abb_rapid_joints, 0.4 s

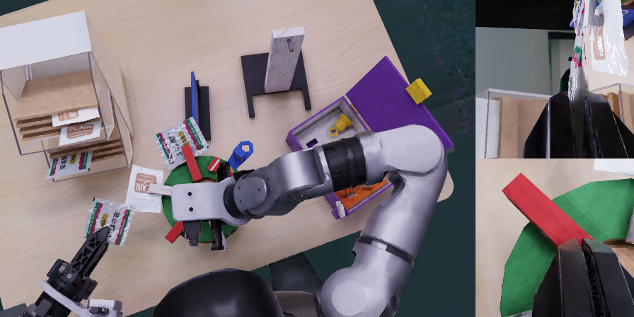R joints -82 -62 72 -39 95 45 -12, 194 9 137, 14 62 -77, 97 -24 -2, 0. L joints 22 64 5 -12 47 -46 22, 207 137 143, 61 -79 -9, -10 4 -99, 3. Camera 93 -26 968, 19 -7 -98, -34 -94 0
T_ROB_R: MoveAbsJ [-82.0,-61.6,71.5,-39.3,95.5,44.7,-11.9], vmax, fine, tool0;
T_ROB_R: g_MoveTo 0.0;
T_ROB_L: MoveAbsJ [21.5,64.5,5.2,-11.9,46.7,-45.8,22.4], vmax, fine, tool0;
T_ROB_L: g_MoveTo 3.0;

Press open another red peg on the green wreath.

T_ROB_R: MoveAbsJ [-78.1,-60.1,74.0,-39.9,89.8,42.7,-12.9], vmax, fine, tool0;
T_ROB_L: MoveAbsJ [15.8,64.5,1.2,-4.2,68.2,-60.3,44.0], vmax, fine, tool0;
T_ROB_L: g_MoveTo 0.0;
